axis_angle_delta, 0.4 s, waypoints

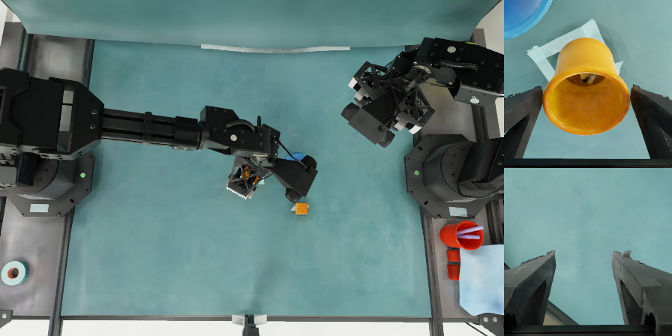R 107 -256 155, -2 -1 -100, 65 76 -2, 40. L 8 -2 62, -1 6 -100, -88 47 3, 65. Camera -146 3 788, 21 -1 -98, 1 -100 1

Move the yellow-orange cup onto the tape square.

right position: 0.1 0.0 0.0; rotation: 0.33 0.00 0.94 0.2; gripper: 4.0
left position: 2.5 5.2 6.8; rotation: -0.87 0.01 0.50 1.9; gripper: 6.7
